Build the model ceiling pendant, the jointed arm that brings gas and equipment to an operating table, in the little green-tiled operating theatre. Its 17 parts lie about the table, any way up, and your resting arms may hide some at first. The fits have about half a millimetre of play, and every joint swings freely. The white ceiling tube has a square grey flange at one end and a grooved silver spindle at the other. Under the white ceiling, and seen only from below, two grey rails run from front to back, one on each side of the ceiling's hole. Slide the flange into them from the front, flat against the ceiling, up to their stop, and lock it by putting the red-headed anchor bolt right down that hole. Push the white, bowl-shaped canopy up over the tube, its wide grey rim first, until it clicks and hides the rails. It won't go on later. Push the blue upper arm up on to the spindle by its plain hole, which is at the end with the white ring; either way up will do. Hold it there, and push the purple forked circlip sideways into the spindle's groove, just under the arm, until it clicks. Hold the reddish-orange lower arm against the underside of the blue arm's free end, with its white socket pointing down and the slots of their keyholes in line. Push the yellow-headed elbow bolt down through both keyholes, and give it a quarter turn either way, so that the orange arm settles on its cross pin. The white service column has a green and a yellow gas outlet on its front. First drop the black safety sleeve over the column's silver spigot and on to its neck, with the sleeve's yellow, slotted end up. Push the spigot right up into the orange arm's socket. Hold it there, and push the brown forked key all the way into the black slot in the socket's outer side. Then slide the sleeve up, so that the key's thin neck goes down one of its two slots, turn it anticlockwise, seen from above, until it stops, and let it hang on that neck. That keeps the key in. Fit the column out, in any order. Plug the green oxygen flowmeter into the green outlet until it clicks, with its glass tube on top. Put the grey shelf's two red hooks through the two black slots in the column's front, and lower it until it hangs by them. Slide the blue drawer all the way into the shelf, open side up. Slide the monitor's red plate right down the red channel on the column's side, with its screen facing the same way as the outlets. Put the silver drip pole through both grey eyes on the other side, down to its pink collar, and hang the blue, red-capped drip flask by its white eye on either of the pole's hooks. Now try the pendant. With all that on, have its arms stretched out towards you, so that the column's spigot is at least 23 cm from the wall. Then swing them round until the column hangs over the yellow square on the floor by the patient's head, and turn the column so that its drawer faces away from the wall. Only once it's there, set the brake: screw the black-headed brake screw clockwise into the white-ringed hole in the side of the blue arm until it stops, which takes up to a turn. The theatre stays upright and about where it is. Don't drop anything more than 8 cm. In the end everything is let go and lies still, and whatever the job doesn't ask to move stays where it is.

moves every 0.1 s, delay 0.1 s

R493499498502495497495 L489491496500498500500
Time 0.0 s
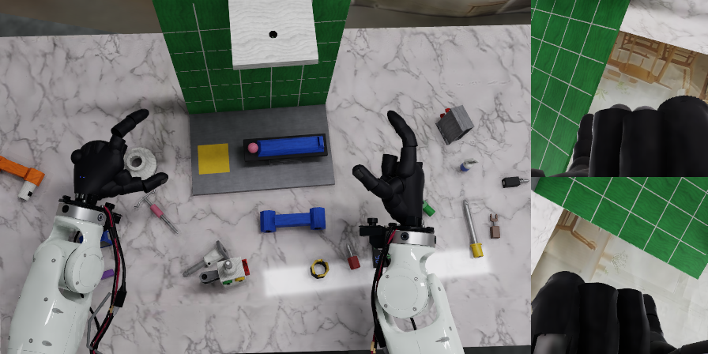C573 R542721329420477555448481417091e574718196 L446740335581548534470484594095e409717205

R487499496503490495495 L478482491500495500500
R486500495503489494500 L474479490500494500500
R486500495503489494495 L475480489500495500500
R484500495504488494495 L473479489500495501500
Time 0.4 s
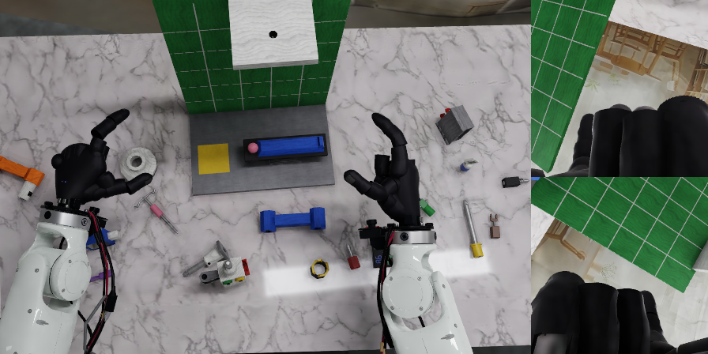C573 R537721326411480542460488409084e578716197 L438733331579547539464484592095e407715200

R486500496504489494500 L474480489500495501500
R486502495503489494495 L474479489500494500500
R485503495504489493495 L473478489500494500500
R486503495504490494500 L475479489500495501500
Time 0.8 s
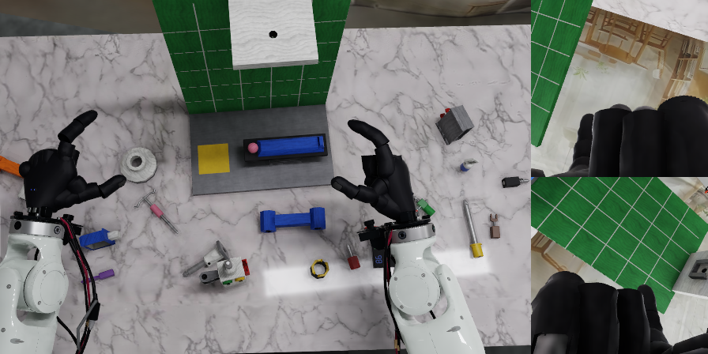C573 R531721324404487526474497403077e582715201 L427724327575548545457484589095e404712193

R486503495503489494495 L475479489500495501500
R485504494503488493494 L474479489500494500500
R487504495503489494500 L475480490500494500500
R484506494504487493496 L486489494
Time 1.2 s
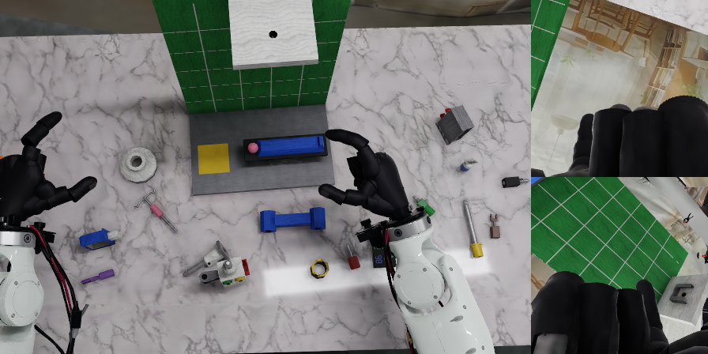C573 R525722322401494510490503401071e586714206 L417716323572548551450484585095e402709188

R481507493505485492495 L495496497
R480508493506484491493
R479509492505483491495
R480510492505483491493
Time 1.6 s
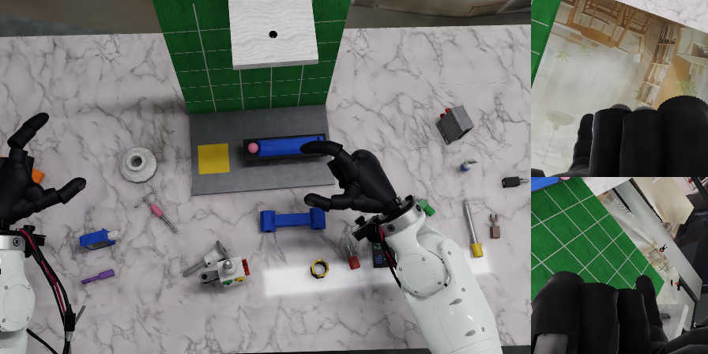C573 R517725318401505487513510401061e587713213 L416715322571548552449484585095e402709187

R480510492506484491500
R481510492505484491494
R480510491505484491500
R481510491506484491494
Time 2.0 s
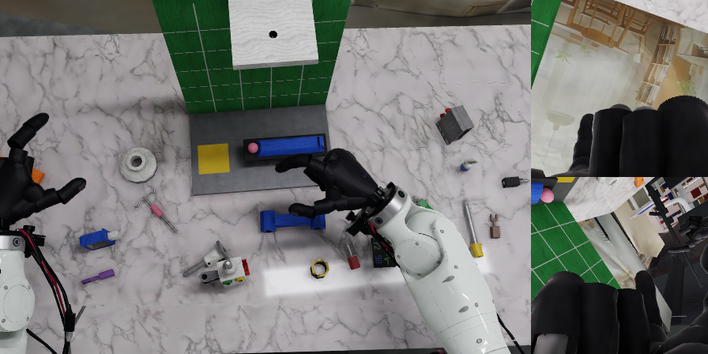C573 R509729314408520466537515408051e587712222 L416715322571548552449484585095e402709186

R480510491505483491500
R481510490505483491495
R481510490506484491500
R481510489506484491500e499490528
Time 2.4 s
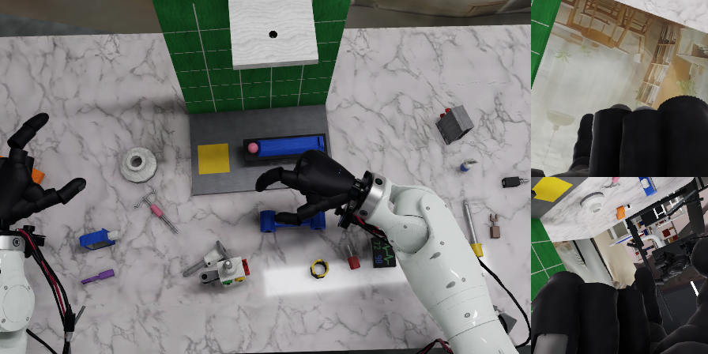C573 R502734309422534448559516421043e585710232 L416715322571548552449484585095e402709186

R481509489505483491500e499488530
R482510488505483490500
R482511487505483491500
R482509486506483492500
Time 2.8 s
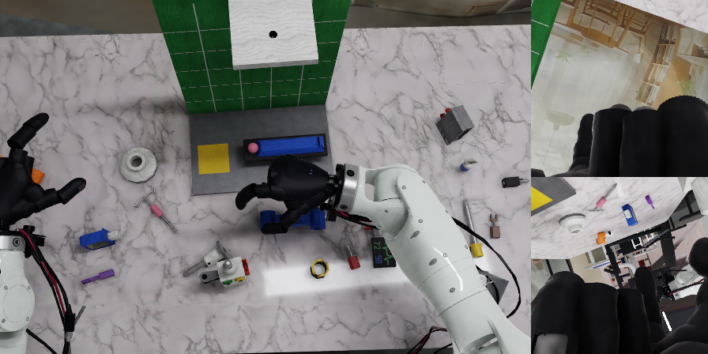C573 R495738304441547434578512439043e584706243 L416715322571548552449484585095e402709186

R483509486506483491500e502475535
R486508485505484491500
R489508486504486491500
R492507488504489493500
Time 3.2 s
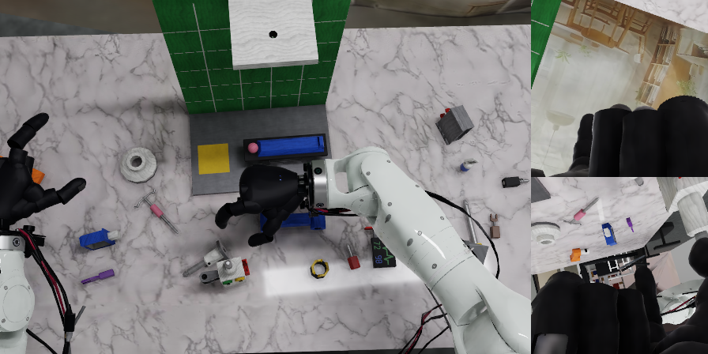C573 R489741298461558428590507457043e583699253 L416715322571548552449484585095e402709186

R495504494502494496500
R496503494501495497500
R496502494502495497500e498489511
R495502494502494497500
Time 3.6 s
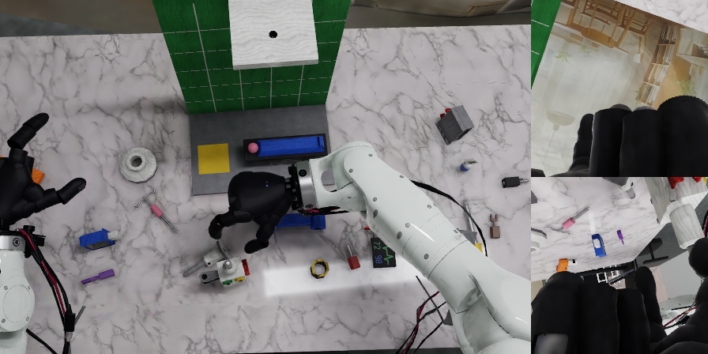C573 R487742295470561427594504465043e581695258 L416715322571548552449484585095e402709186

R495502494502494497500
R495503494502494497500
R496502494502495497500
R497502496501496498500
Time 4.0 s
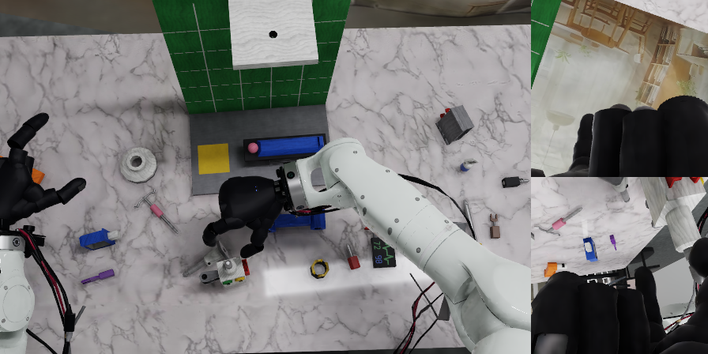C573 R485743293478564427596501472043e580691262 L416715322571548552449484585095e402709186

R499501498
hold
hold
hold
